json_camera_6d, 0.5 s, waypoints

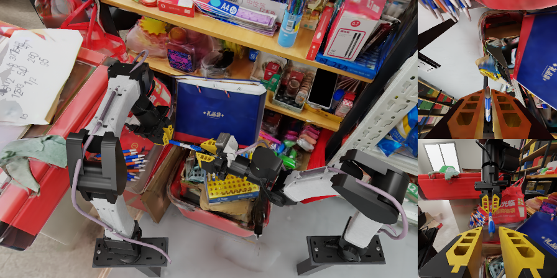R -18 33 864, -90 -36 22, 43 -79 44, 25. L -124 -1 909, 37 61 70, 42 -78 45, 8. Camera 959, 0 -49 -87
{"right": {"position": [-0.018, 0.033, 0.864], "rotation": [-0.016, -0.497, -0.868, 0.426, -0.789, 0.444], "gripper": 0.025}, "left": {"position": [-0.124, -0.001, 0.909], "rotation": [-0.827, -0.128, 0.548, 0.422, -0.785, 0.454], "gripper": 0.008}}

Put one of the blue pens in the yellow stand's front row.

{"right": {"position": [-0.021, 0.032, 0.864], "rotation": [-0.011, -0.495, -0.869, 0.426, -0.789, 0.444], "gripper": 0.024}, "left": {"position": [-0.124, -0.001, 0.909], "rotation": [-0.827, -0.128, 0.548, 0.422, -0.784, 0.454], "gripper": 0.002}}
